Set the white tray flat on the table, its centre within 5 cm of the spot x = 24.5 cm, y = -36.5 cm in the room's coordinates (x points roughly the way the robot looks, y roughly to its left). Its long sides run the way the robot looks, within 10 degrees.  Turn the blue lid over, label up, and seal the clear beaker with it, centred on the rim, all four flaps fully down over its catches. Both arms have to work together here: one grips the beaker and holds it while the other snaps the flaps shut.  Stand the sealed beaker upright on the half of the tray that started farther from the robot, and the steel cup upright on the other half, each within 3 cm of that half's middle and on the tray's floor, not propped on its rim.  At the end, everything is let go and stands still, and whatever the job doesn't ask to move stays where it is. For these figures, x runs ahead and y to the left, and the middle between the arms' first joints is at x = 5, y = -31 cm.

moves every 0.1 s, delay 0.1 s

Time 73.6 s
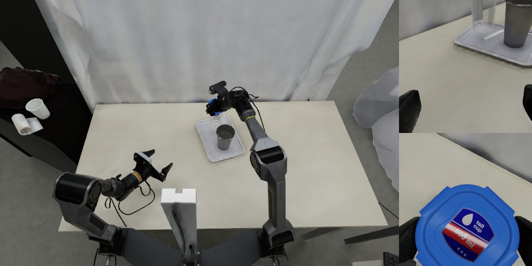C557 R516705417470582549585500553087 L457718358555536576581501441098

R503516504
R503513504
R504510503
R504509503
R504508503
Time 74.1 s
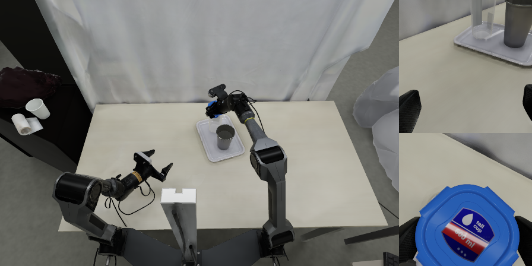C557 R515708417469581550585500553087 L457718358555536576581501441098

R504507503
R504507503
R504507503
R503506502
R502504501
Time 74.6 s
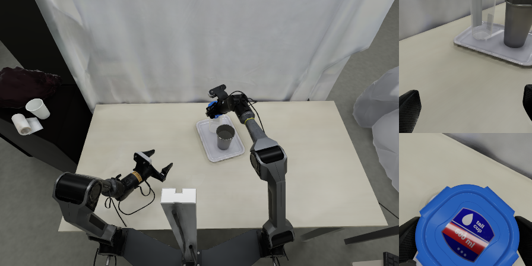C557 R516710418469581550585500552087 L457718358555536576581501441098

R501502500
R500502499
R501502499
hold
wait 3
R500500500500500500514 L490504505492493502460
